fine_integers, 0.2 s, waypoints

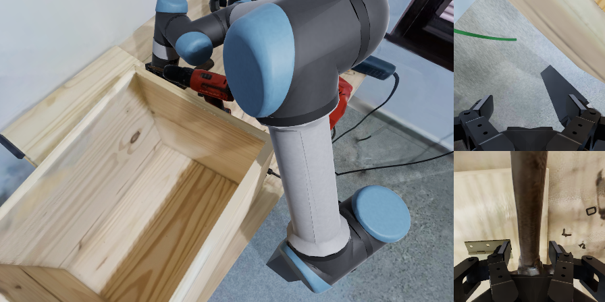R 656 -317 52, 3 37 -93, -100 8 0, 48. L 330 305 312, -2 1 -100, -67 -74 1, 85. Camera 163 1 799, 26 -35 -90, -80 -60 1
65597,-31721,5203,-19263,20799,3762,4775,33033,30522,31153,-29294,11345,319,8495

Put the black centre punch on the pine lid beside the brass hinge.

65298,-32752,6954,-19253,20863,3770,4796,33032,30523,31151,-29294,11345,319,8495
